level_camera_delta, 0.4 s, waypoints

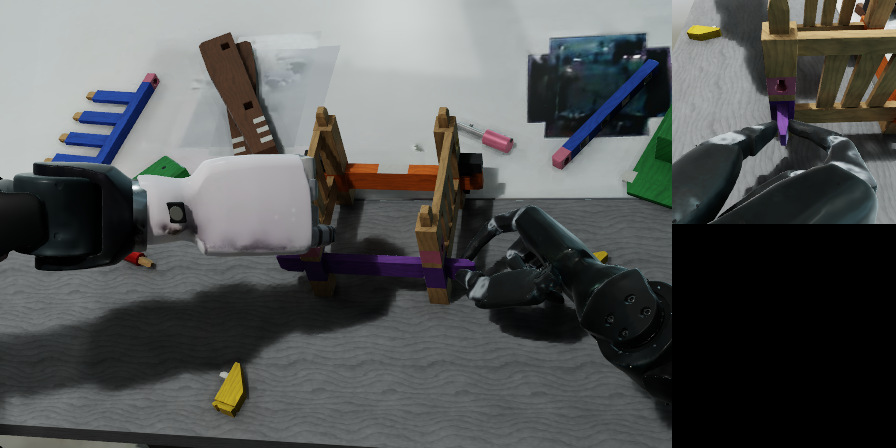R -19 674 474, -84 51 19, 22 1 97, 7, tips 3 95 171, 5 128 182, -7 91 119, -28 92 121, -46 95 119. L -152 623 497, 11 86 49, 98 0 -21, 17, tips 14 107 163, 16 150 169, 22 103 108, 41 105 108, 58 110 105. Camera 720, -15 77 62, 98 19 0

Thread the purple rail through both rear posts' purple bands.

R501500499500502498493t500500500i500500500 L499502499500500500483t500500500
